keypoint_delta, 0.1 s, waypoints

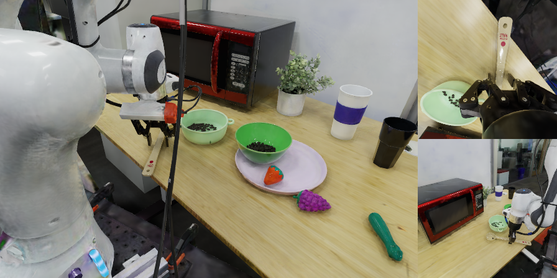R -154 471 688, -1 100 7, -100 -1 8, 52. Camera 489, 0 55 83, 100 0 0

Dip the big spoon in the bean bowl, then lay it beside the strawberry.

R498504506462499502542501497
